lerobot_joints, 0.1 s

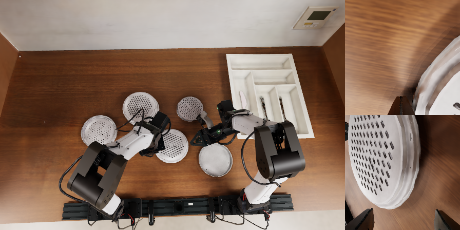R joints 10 108 52 -38 -49 -17, 250 -76 43, -18 74 -65, 32 -58 -75, 47. L joints -33 100 51 -41 -1 -43, 230 109 16, -2 1 -100, 20 -98 -1, 0. Camera 35 45 931, 36 -3 -93, -3 -100 2
{"right_j1.pos": 9.5, "right_j2.pos": 108.5, "right_j3.pos": 51.8, "right_j4.pos": -38.0, "right_j5.pos": -49.0, "right_j6.pos": -17.3, "right_grip.pos": 51, "left_j1.pos": -32.7, "left_j2.pos": 99.9, "left_j3.pos": 50.8, "left_j4.pos": -41.0, "left_j5.pos": -1.2, "left_j6.pos": -43.1, "left_grip.pos": 0}

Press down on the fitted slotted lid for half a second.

{"right_j1.pos": 9.5, "right_j2.pos": 106.6, "right_j3.pos": 52.4, "right_j4.pos": -38.5, "right_j5.pos": -47.5, "right_j6.pos": -17.7, "right_grip.pos": 49, "left_j1.pos": -31.6, "left_j2.pos": 97.2, "left_j3.pos": 51.9, "left_j4.pos": -44.5, "left_j5.pos": -0.9, "left_j6.pos": -42.1, "left_grip.pos": 0}
